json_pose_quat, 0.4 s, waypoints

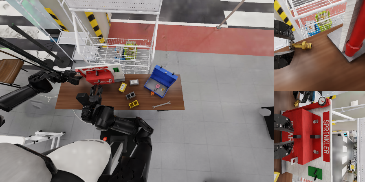R 439 45 239, 90 12 -42, 13 -99 0, 23. L 605 302 65, 48 -16 -86, -78 38 -50, 28. Camera 240 -253 854, 26 0 -97, 2 -100 0
{"right": {"position": [0.439, 0.045, 0.239], "rotation": [0.036, -0.840, -0.057, -0.538], "gripper": 0.023}, "left": {"position": [0.605, 0.302, 0.065], "rotation": [0.166, -0.519, 0.814, -0.203], "gripper": 0.028}}

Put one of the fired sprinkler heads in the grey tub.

{"right": {"position": [0.426, 0.012, 0.246], "rotation": [0.067, -0.858, -0.101, -0.500], "gripper": 0.032}, "left": {"position": [0.604, 0.301, 0.104], "rotation": [0.166, -0.518, 0.814, -0.204], "gripper": 0.000}}
